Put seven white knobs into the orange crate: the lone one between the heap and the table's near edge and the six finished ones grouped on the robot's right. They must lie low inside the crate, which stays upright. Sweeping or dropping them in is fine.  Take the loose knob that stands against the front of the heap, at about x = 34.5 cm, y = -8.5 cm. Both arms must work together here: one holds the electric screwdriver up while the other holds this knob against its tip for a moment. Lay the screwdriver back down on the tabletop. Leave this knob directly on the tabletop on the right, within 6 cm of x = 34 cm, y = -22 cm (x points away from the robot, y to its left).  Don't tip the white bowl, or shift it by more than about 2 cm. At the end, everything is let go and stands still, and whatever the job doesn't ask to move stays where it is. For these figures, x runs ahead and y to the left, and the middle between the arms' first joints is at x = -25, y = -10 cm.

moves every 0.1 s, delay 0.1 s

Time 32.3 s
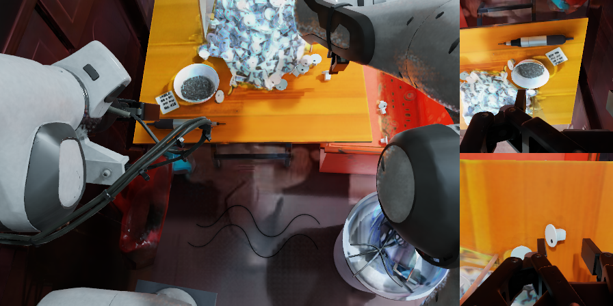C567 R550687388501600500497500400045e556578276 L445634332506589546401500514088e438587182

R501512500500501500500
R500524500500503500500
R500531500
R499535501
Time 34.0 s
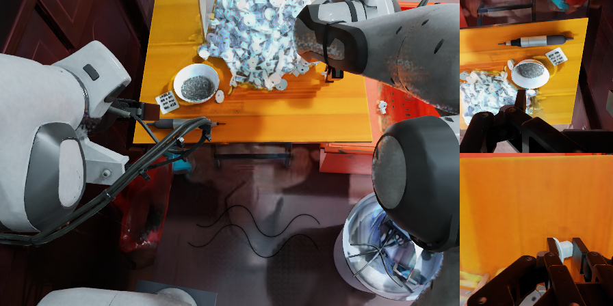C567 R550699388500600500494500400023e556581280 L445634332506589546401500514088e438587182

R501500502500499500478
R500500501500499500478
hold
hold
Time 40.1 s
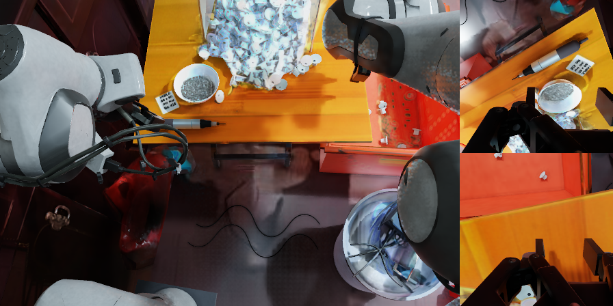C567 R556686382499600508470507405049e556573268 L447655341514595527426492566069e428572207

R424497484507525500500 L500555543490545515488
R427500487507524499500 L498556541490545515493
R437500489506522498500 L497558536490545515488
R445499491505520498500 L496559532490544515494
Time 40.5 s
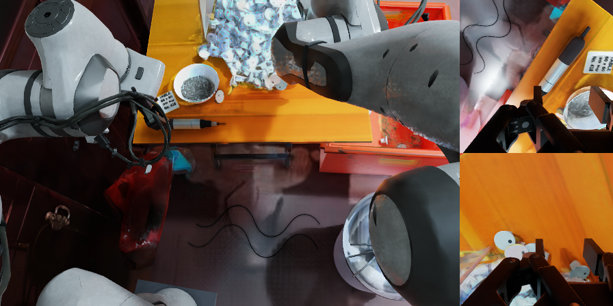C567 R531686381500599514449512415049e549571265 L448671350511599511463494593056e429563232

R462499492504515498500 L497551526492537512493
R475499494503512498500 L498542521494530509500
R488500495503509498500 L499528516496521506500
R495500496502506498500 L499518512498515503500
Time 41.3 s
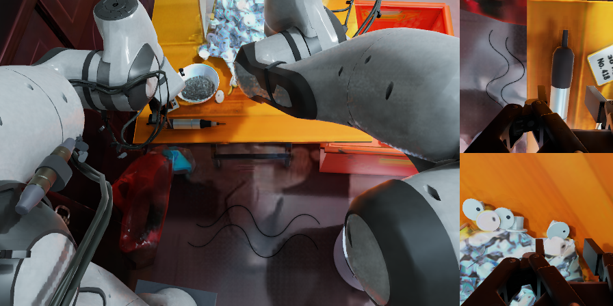C567 R518685380501598518437515423049e545571265 L447687357499600500502500600049e440561255

R503502495501502497500 L502500502
R502502495501502498500 L502501502
R502501495 L502501502
R502500496
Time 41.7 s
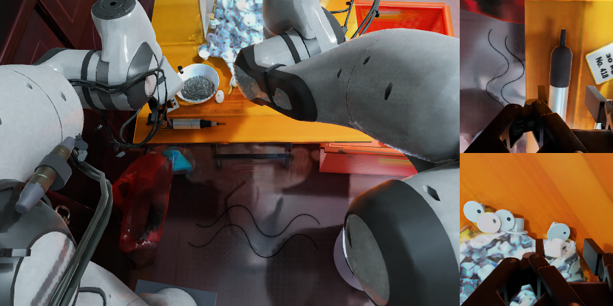C567 R518686380503598518436516424049e545571265 L447687357500600499503501600049e441561255

R502499497
R502498497
R501497498
R501497498
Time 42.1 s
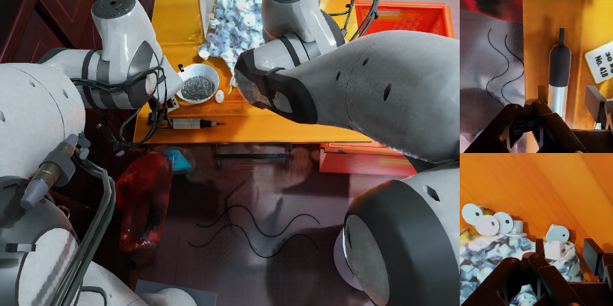C567 R518687379503598518436516425049e545570265 L447687357500600499504501600049e441561256

R501497499
R501498499
hold
hold
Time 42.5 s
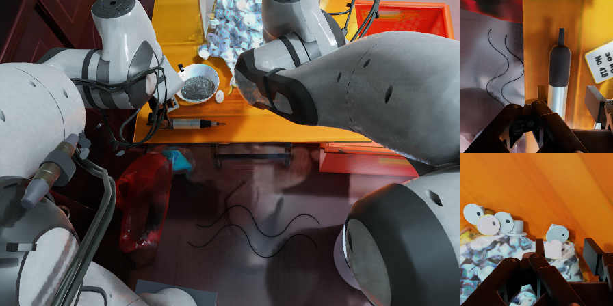C567 R519686379504598519436517425049e545570264 L447687357500600499504501600049e441561256

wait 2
R501511502499500499500 L500511499
R501522505 L500522500
R501530507 L500531499
R499535509 L500535498
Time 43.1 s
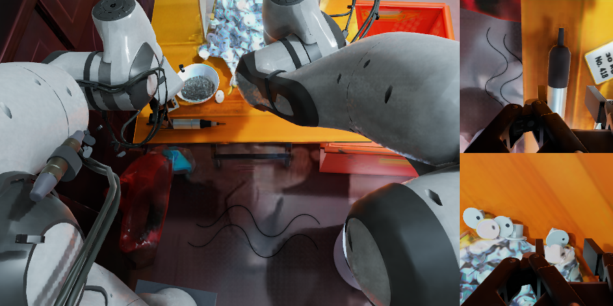C567 R520690379505598518436517425049e545571266 L447692358501600500503500600049e443562259

R498531510 L499529498
R497524510 L499522498
R497515509 L500513499
R497508509 L500507498
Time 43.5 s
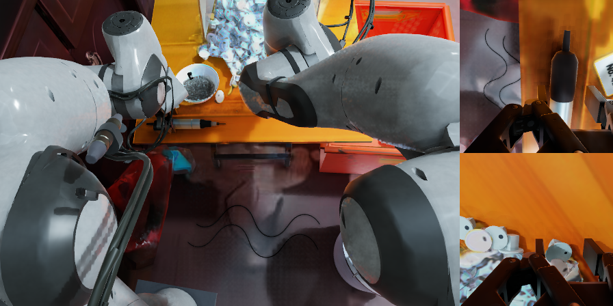C567 R520696379505598518437517425049e545573269 L447698358500600499503501600049e446563263

R497505509 L501503498
R497504509 L501501498
R497504508 L501501497
R497504508 L501501497
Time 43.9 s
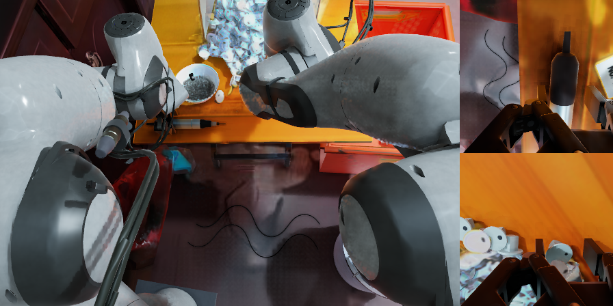C567 R519696380505598518436517425049e545574270 L447698358500600499503501600049e447563264

R498504507500500501460 L501501497501500500460
R499503505500500500460 L501501497501500500460
R500501503499500500460 L501500497500500500460
R500500501499500500464 L501499498500500500464
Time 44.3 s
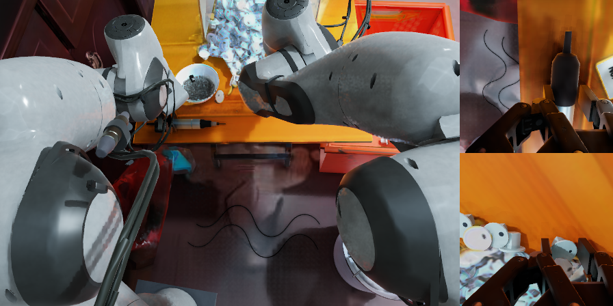C567 R519697381504598518436517425030e545574271 L447699357500600500504500600028e447563263

R500499499499500500471 L501498499500500500471
R500500498499499500471 L501498499500500500471
R500500498499499500471 L501498499500500500471
R500500498 L501498499
R500500498 L501498499
R500500498
R500500498
R500500498
R500500498
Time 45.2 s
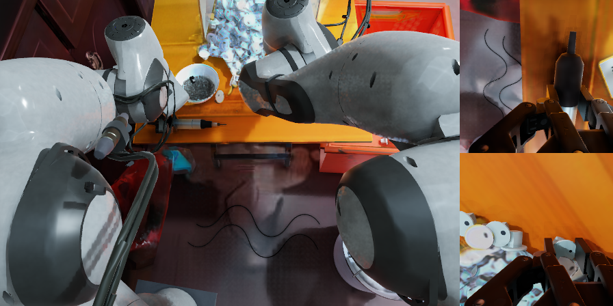C567 R519697382504598518437517424029e545575271 L447699357500600500504500600028e447563263

L499498501
hold
R504495495 L499486500
R509490492 L500474500
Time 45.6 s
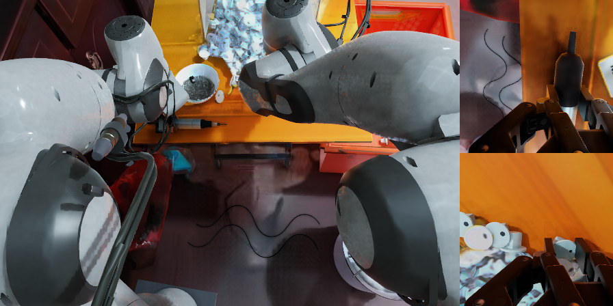C567 R520697381505598518437517424029e546574271 L447698357499600500504500600028e445562261

R512479488501491509490 L502459499499500498490
R514467485502484517490 L504448499499499495490
R516462479504479522490 L517452500499499494490
R516467480505483517490 L514467500499499495490
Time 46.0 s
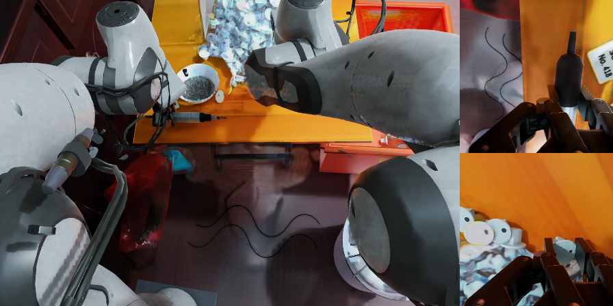C567 R521692380488598516446507416029e549572268 L449687358503600501505499600028e441561256

R515468475506481518490 L524477500499499496490
R509471466506478520490 L546488502498499495490
R506471458506474524490 L568493504497499493490
R509471453506473525490 L581496506497499492490
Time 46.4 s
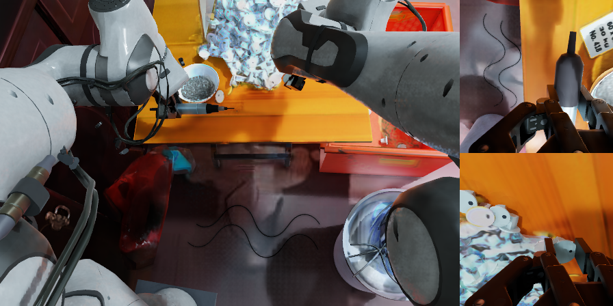C567 R523683375462591514465500406029e554568261 L459681358508600502505498600028e439561252

R510472452506474525490 L583498507497499492490
R509478458505479520490 L564501509497498494490
R507484466504484516490 L547503510497498496490
R504490474503490510490 L529505511497498497490
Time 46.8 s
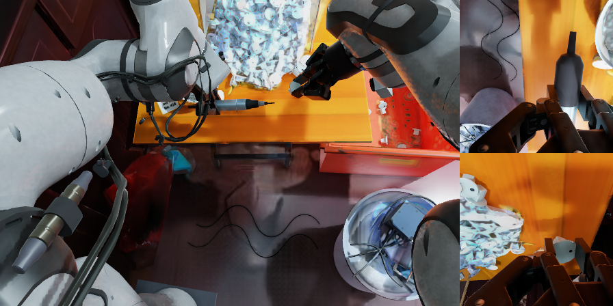C567 R525676364438578505491498400029e556566256 L481679357516599501506498600028e443561254

R503494481502493507490 L519505511498498498490
R503496486501497503490 L512504509498498499490
R504498490 L509504508
R505499493 L508504507
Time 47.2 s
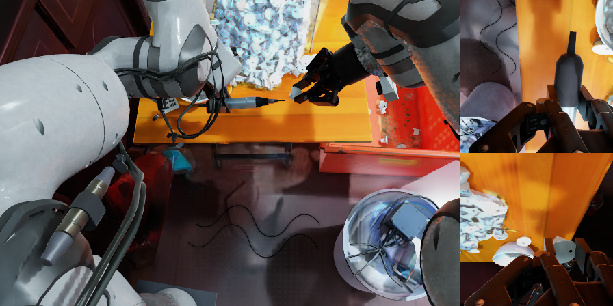C567 R524675360433574501498500400029e558566256 L483679358516599501505498600028e445561255

R505499494 L508504506
R506499494 L508504506498498499490
R506499494 L508504506498498499490
R506499494 L507504506
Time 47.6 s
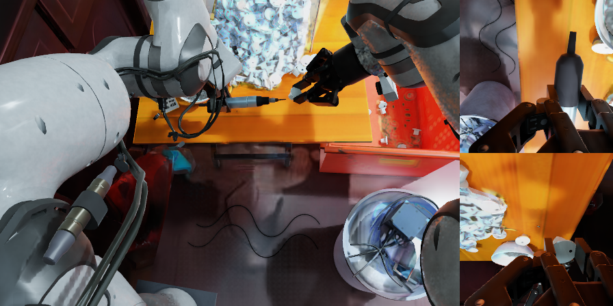C567 R524674360433574501498500400029e557566255 L485679359517599500504499600028e446561257

R505499494 L504504504
R503500495 L502502502
R501500497
L499498499
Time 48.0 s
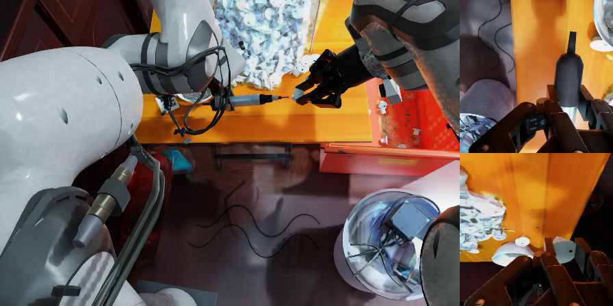C567 R525674359433574502497499400029e557566254 L486681360517599499503500600028e448562258

L499498498
L499498498
R500501502 L499499498
R500501502 L499499498
R500501502 L499499498
R500501502 L499499498
R500501502 L499499498
R500501502 L499499498
R500501502 L499499498
R500501502 L499499498
R499501502 L499500498
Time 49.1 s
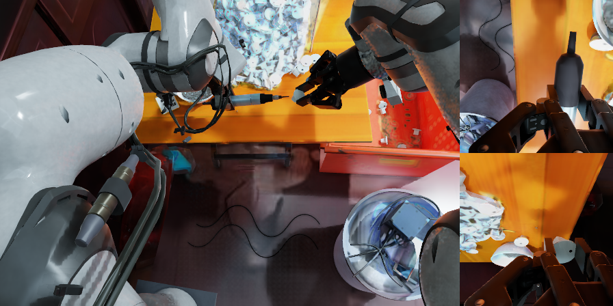C567 R526674358433574502497500400029e557565253 L486680360517599499503500600028e448562258

R499501502 L498500498
R499501502
R499501502
R499501502
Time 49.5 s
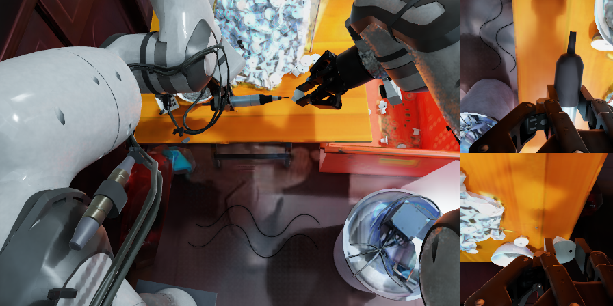C567 R525674359433574502497500400029e557565254 L485680360517598499504500600028e447562258

R499501502
R500501502
R500500502
R500500502
R500500502
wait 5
R497501500
R495503499
R494504499
R493504498
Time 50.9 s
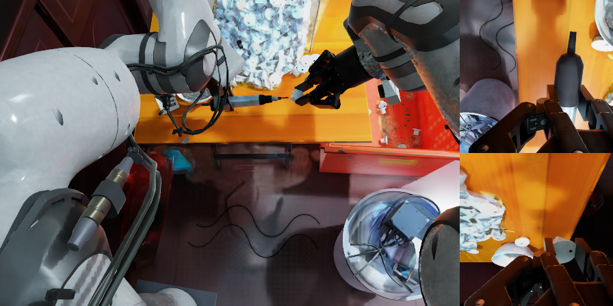C567 R524675359433574502497500400029e557566254 L485680360517598499504500600028e447562258

R492503498
R493502498
R492502498
R491502497
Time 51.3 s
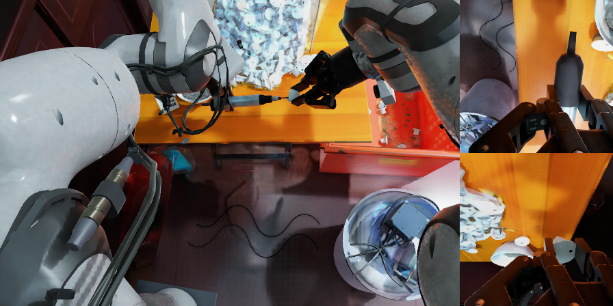C567 R522675359433574502497500400029e556566255 L485680360517598499504500600028e447562258

R493502497
R492503497
R491503497
R492503496
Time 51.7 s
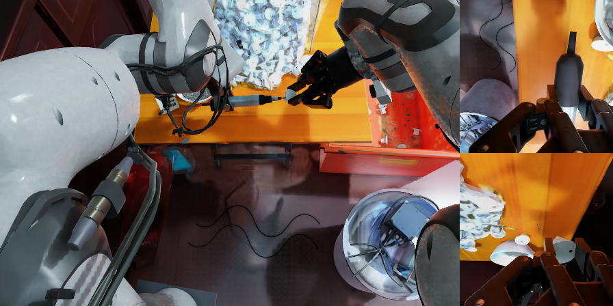C567 R521675360433574502497501400029e556566255 L485680360517598499503500600028e447562258

R490503496
R489503495
R490503494
R491503494
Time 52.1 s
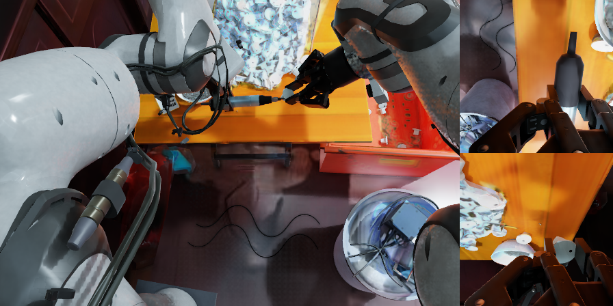C567 R519675361433574503497502400029e556566255 L485680360517598499504500600028e447562258

R492503493
R494503493
R495503493
R494503493
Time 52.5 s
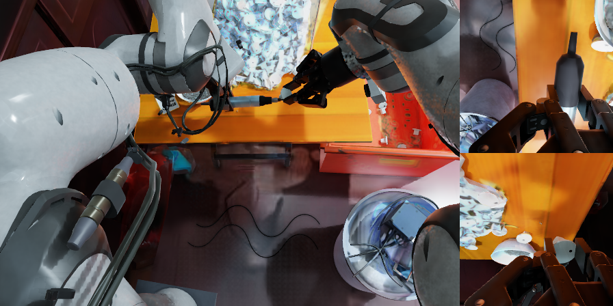C567 R519675361433574503497502400029e556566255 L485680360517598499504500600028e447562258

R493503493
R494502493
R495502494 L501500502
R500500500500500500490 L501500502
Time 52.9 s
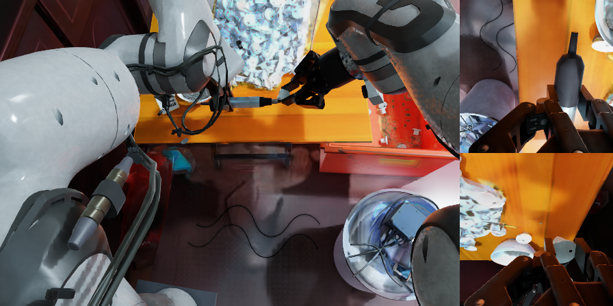C567 R517676360433574503497501400029e556566255 L485680360517599499504500600028e447562258

R500500500 L501500502
L501500502
L501500502
R510499499499499504490 L501500502
R520498497499498507490 L501500502
R526498494497494521490
R528497492495490534490
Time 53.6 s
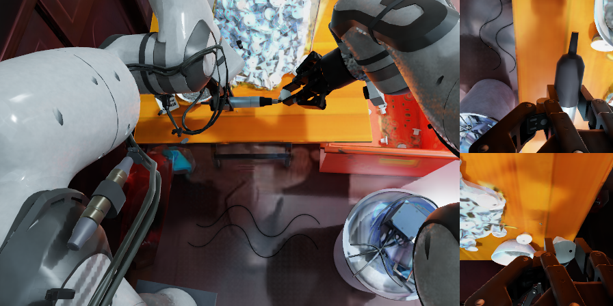C567 R520676360430571502497500400029e559568258 L486680360517599499504500600028e447562258

R525498493495489535490
R521501496496490532490 L498500502
R511499501498493522490 L498501501
R503495504500495513490 L498502499
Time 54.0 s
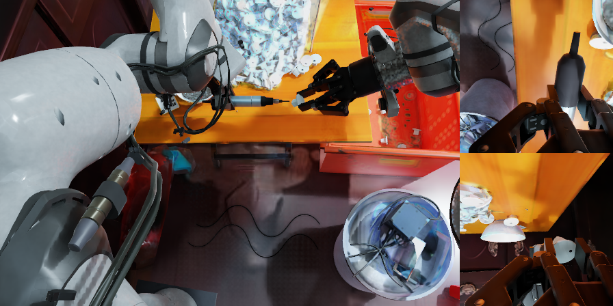C567 R527678357412547493505495400029e569573265 L486680360517599500504499600028e447562258

R500491504501496507490 L498502498
R500488502501496504490 L499501498
R501488500501497502490 L499501498
R501490500501497502490 L500500498
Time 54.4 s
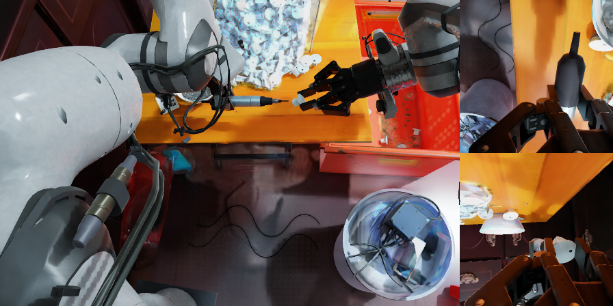C567 R526677358410542491507495400029e572576269 L486680360517599500503500600028e448562258

R502494499 L500500498
R502497498 L500500498
R503500498 L500500498
R503502498 L500500498
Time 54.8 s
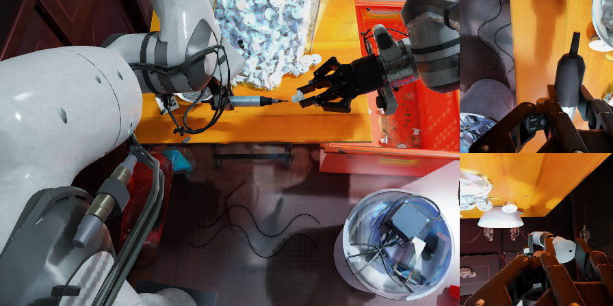C567 R526675358409541491508496400029e572576269 L486680360517599500503500600028e448562258

R503502498 L500500498
R502502499 L500500498
R501502499 L500500498
R500502499 L500500498
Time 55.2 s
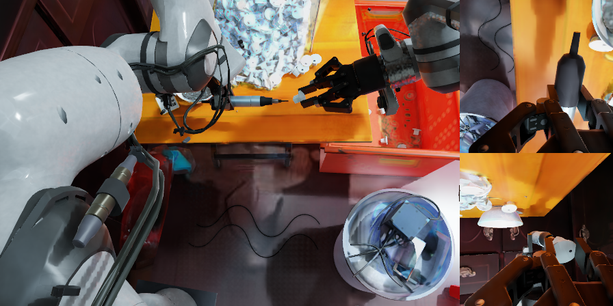C567 R526675358409541491508496400029e572576269 L486680360517599500503500600028e448562258

R500502499
hold
hold
hold
hold
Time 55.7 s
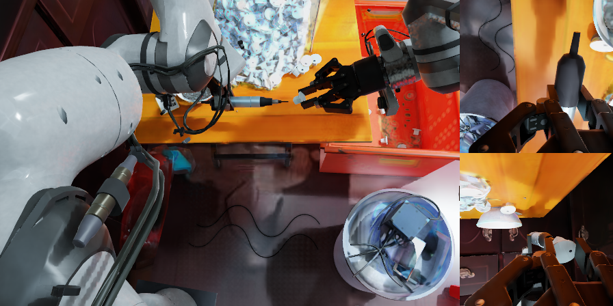C567 R526676358409541490509496401029e573577269 L485680360517599499503500600028e448562258

R500503500
R500506499
R501508499
R501510499
R501511499
R501511499
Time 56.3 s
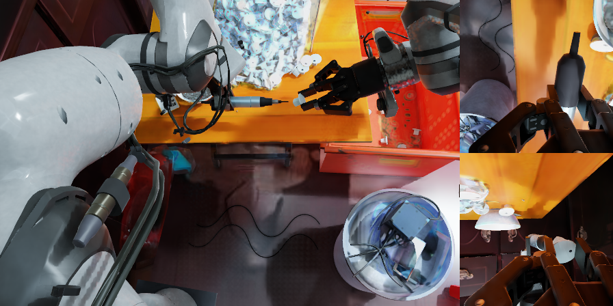C567 R527678357409541489510495401029e573577270 L485680360517599499503500600028e448562258

R497509500
R494506501
R494505502
R493504502
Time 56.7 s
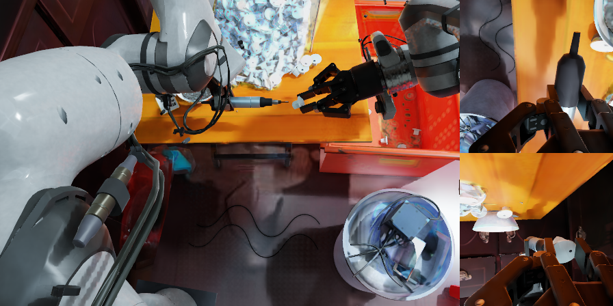C567 R526679356409540488511495401029e573578270 L485680360517599499503500600028e447562258

R492504503501502498490
R494504503501503498490
R493504504501503498490
R492504504501503498490
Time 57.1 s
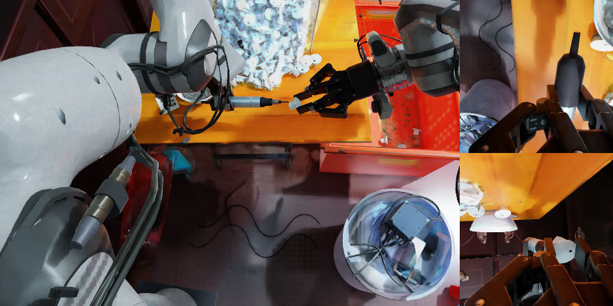C567 R524679356409540487512495401029e573578271 L486680360517599499504500600028e447562258

R493503504501503499490
R491503504501504499490
R490503504501504499490
R491503504501504499490
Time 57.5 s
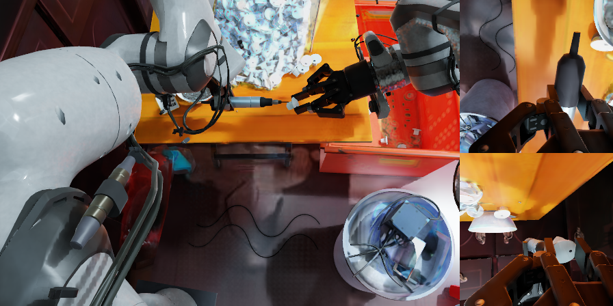C567 R522679356410541487513495401029e572578271 L486680360517599499504500600028e447562258

R489503504501504499490
R487503505501505499490
R489502504500505500490
R491502504500505500490
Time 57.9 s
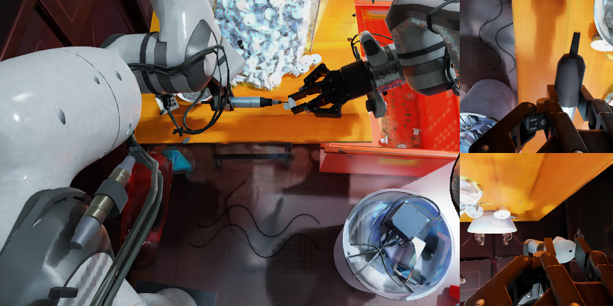C567 R521680357410541486513496401029e572578271 L485680360517599499504500600028e447562258

R494502504500505500490
R494502504500505500490
R494502504500505500490
R493502504500505500490
R492501503500504500490
